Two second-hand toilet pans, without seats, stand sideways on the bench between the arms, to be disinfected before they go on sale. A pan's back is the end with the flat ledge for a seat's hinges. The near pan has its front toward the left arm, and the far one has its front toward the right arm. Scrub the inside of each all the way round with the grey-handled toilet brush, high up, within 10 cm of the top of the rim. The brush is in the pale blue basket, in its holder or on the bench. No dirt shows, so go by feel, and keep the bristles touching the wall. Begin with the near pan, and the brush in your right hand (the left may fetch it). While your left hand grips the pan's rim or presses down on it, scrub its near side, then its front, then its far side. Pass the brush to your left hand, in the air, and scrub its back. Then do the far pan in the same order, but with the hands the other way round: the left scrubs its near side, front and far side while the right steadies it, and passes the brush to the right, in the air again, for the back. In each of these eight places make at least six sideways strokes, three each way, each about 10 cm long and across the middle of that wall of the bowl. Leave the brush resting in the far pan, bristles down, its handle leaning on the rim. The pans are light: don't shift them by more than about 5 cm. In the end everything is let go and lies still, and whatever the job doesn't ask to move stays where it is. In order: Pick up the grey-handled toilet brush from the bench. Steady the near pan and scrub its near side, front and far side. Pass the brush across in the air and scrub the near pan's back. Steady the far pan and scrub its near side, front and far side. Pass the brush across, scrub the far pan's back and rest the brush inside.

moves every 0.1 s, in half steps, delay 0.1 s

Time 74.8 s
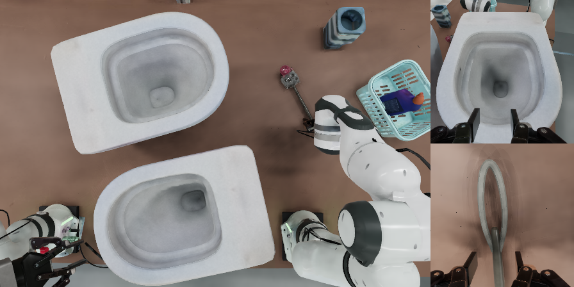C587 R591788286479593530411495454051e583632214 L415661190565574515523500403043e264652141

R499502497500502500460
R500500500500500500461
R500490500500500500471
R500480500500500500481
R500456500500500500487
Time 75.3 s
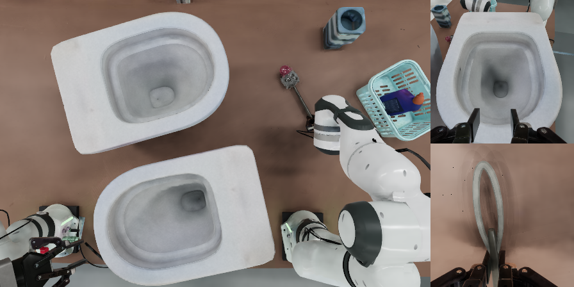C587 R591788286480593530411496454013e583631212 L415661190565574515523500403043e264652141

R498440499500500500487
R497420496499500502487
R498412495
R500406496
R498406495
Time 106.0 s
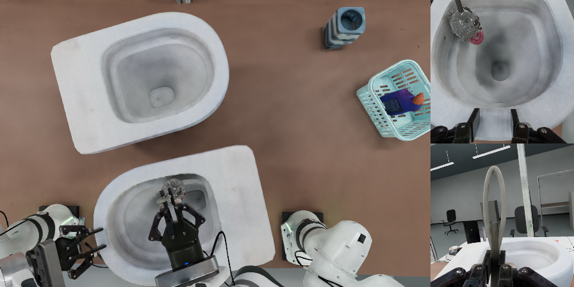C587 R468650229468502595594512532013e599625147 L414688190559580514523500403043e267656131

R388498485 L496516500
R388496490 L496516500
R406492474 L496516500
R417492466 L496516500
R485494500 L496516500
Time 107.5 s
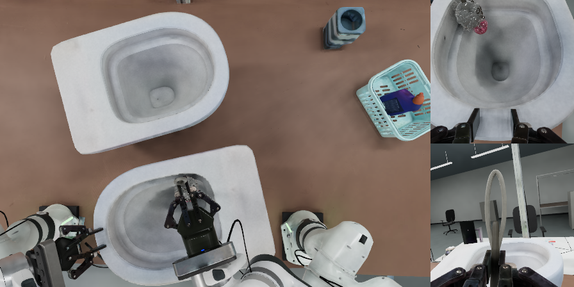C587 R475651236468503595594512531013e609629141 L414688190559580514523500403043e267656131

R495496502 L496516500
R497494501 L496516500
R498494499 L496516500
R498496499 L496516500
L496516500
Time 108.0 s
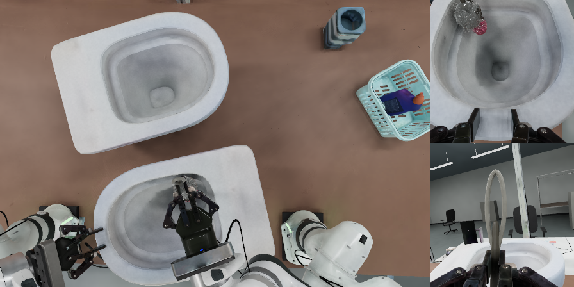C587 R474650236468502595594512531013e608629142 L414688190559580514523500403043e268656131

L496516500
L496516500
L496516500
L496516500
L496516500
R491486487 L497494501
R480470473500496500490 L500472500499502502500
R461446446504486497490 L516428508499512497500
R454432434506476496490 L530400516501522494500
R450422422510462493490 L550394530499534493500
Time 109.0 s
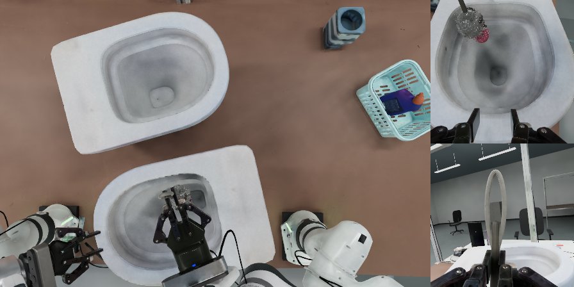C587 R468643228462500592592511538013e609629143 L416679190561578510517500401043e270652134

R452418418512454493490 L563396531498544490500
R458424419513452495490 L571394533497550488500
R463428419515454496490 L571394533497552488500
R475448435512464497490 L569394532497552488500
R486460454510472498490 L571392533497554488500
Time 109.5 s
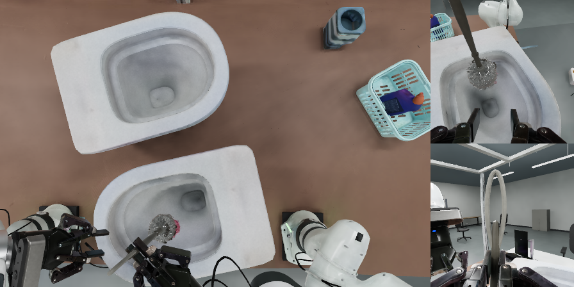C587 R456622204427492568568500573013e617631145 L434649200568571480472500404043e285630158

R494484480505488498490 L570400530496550489500
R499496493 L569404528498548490500
L563438512500538491500
L558470498499528493500
L550510477497514496500
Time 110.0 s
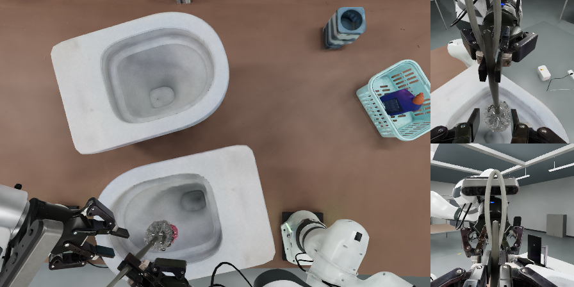C587 R455620202423491564564497577013e618632147 L450632205562565456441502419043e306620176

L544528472
L535534472
L532530475
L520518485
L516512490
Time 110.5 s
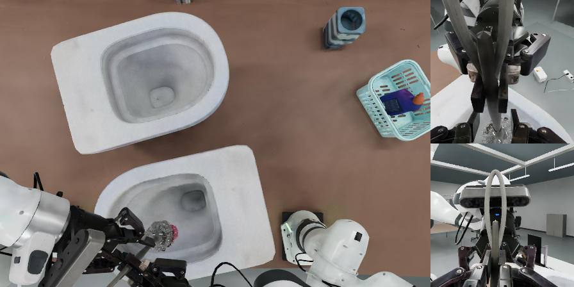C587 R455620202424491564564497577013e618632147 L460638199560564453438501422043e313620178

L505504494
hold
hold
hold
hold
hold
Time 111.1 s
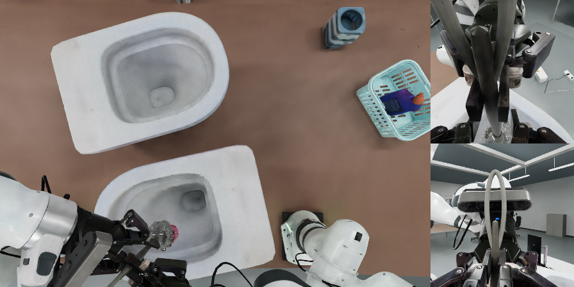C587 R455620202424492564564497577013e618632146 L462640197561564453438502422043e313619178

hold
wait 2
L500500500500500500460
L500500500500500500460
L500500500500500500460
L500500500500500500469
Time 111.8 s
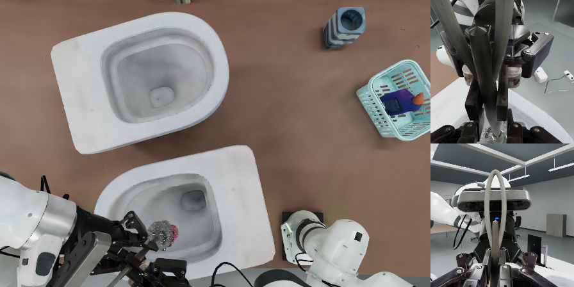C587 R455620202424492564564497577013e618632146 L461640197561564453438502422027e313619178

L500500500500500500478
L502500501500500500486
L502500501500500500486
L502500501500500500486
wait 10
R498500499500498500531
R498500499500498500531
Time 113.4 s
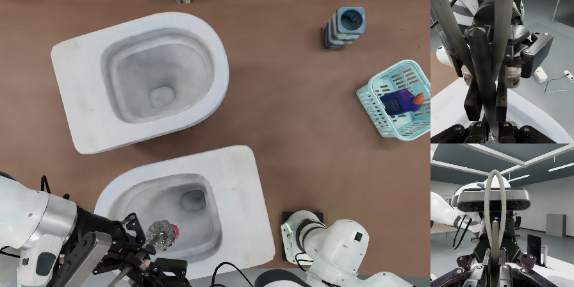C587 R455620202424492564564497577013e618632146 L462640197561564453438502422013e313619178

R498500499500500500530
R500498504500502500521
R501500503500500500512 L495498497
L495498497
L496500498
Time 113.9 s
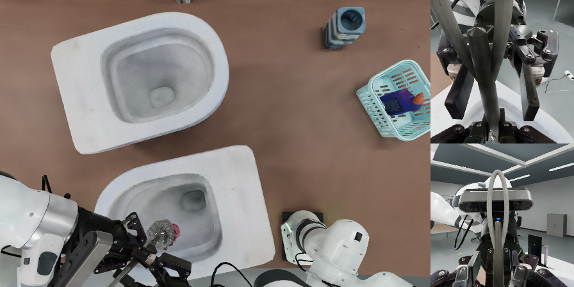C587 R455620202423492563564497577044e619632146 L462640198561564453438502422013e314619178

hold
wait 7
R518502484
R536504470
R566508454499504497500 L505510513494490499490
R580510451496508494500 L511522525485480500490
